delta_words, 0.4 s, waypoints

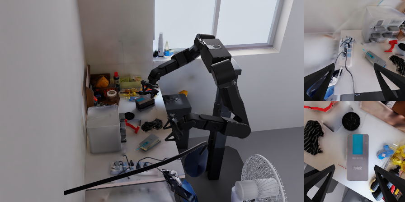R -31 1219 1877, -35 90 -26, -59 0 81, 99. L 81 1108 1285, -82 56 -5, -7 -1 100, 99. Camera 1337, 0 56 83, 100 0 0

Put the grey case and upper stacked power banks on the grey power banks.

R left 15 down 48 away 4 tipaway 1 cw 1 open 1 L right 0 tipaway 0 close 1
